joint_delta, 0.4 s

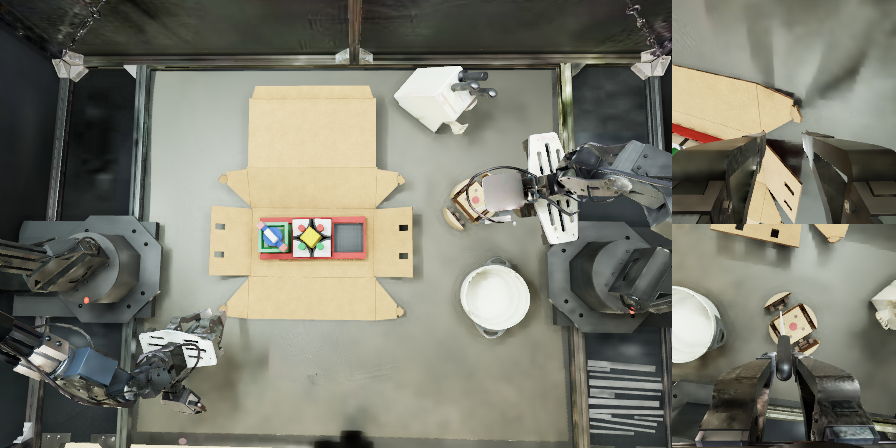R joints -34 -28 40 6 66 -45, 119 -253 168, 1 24 -97, 98 18 5, 13. L joints -50 -6 54 37 55 13, -84 250 54, 37 -31 -87, -2 94 -35, 27. Camera 4 4 860, 10 3 -99, 2 -100 -3

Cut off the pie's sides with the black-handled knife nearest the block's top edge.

R423510501575531219487 L500500500500500500501
